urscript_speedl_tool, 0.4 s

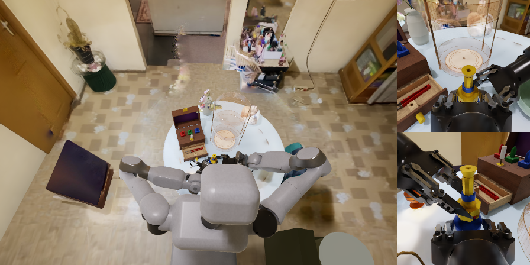R 98 1297 484, -81 56 18, 22 0 98, 58. L 101 1249 486, 38 62 68, 88 -1 -48, 43. Camera 1331, 0 88 48, 100 0 0

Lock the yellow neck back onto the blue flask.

speedl(in_tool([0.000, -0.002, -0.001, 0.22, -0.01, -0.17]), a=5) # right
rq_move(205) # right
speedl(in_tool([-0.002, -0.001, 0.002, -0.69, -0.01, 0.57]), a=5) # left
rq_move(255) # left
